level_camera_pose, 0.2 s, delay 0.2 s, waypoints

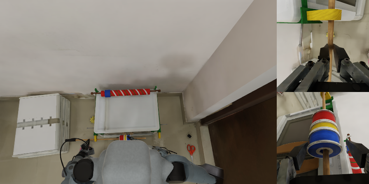R -59 1288 118, -86 14 48, -4 -97 22, 75. L -371 1293 103, 6 71 71, 3 71 -71, 10. Camera 1568, 1 93 37, 100 -2 0
R485822279414514548496403522075 L407823276506571571503571429010

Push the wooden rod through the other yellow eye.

R490822280414517549497404528076 L407823276505571571503571429000
